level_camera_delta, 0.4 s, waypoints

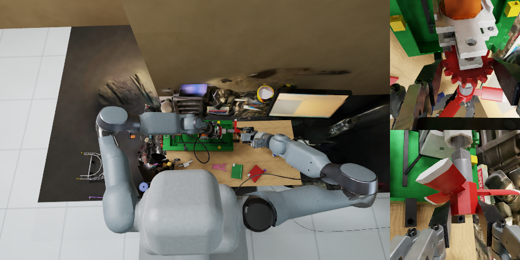R 241 1189 357, -51 73 46, 1 -52 85, 28. L 133 1184 354, 58 81 12, 0 -15 99, 54. Camera 1460, -1 96 29, 100 1 0

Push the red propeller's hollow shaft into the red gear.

R491501499496500499486 L500499501500500500497
